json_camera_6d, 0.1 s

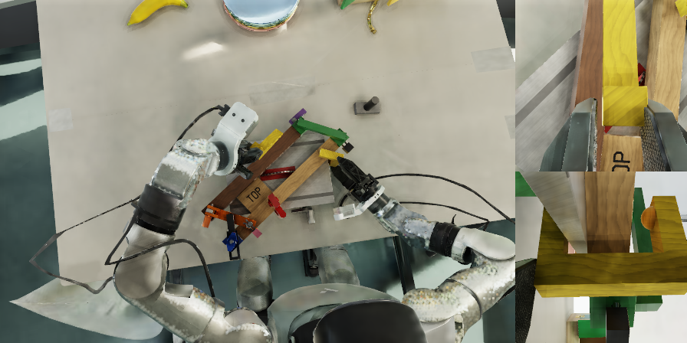R 176 -17 767, -71 -70 10, 0 -15 -99, 69. L -4 -41 658, 55 -13 82, 74 54 -41, 17. Camera 833, 0 -16 -99
{"right": {"position": [0.176, -0.017, 0.767], "rotation": [-0.704, 0.702, -0.109, 0.003, -0.150, -0.989], "gripper": 0.069}, "left": {"position": [-0.004, -0.041, 0.658], "rotation": [0.393, -0.831, -0.393, 0.735, 0.541, -0.408], "gripper": 0.017}}

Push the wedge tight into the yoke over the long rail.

{"right": {"position": [0.176, -0.017, 0.767], "rotation": [-0.704, 0.702, -0.109, 0.003, -0.150, -0.989], "gripper": 0.028}, "left": {"position": [0.034, -0.030, 0.647], "rotation": [0.513, -0.723, -0.464, 0.629, 0.684, -0.370], "gripper": 0.000}}
